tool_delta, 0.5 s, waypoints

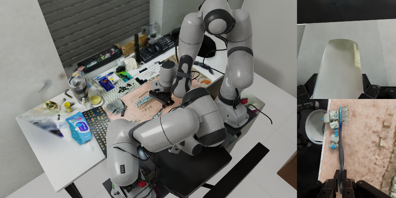R 105 1154 899, -1 100 -1, -76 0 65, 9. L 86 1256 789, -49 53 69, -82 -1 -57, 80. Camera 1176, 0 77 64, 100 0 0

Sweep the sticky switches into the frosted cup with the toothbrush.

R505498500500500481491 L500499501500500500459
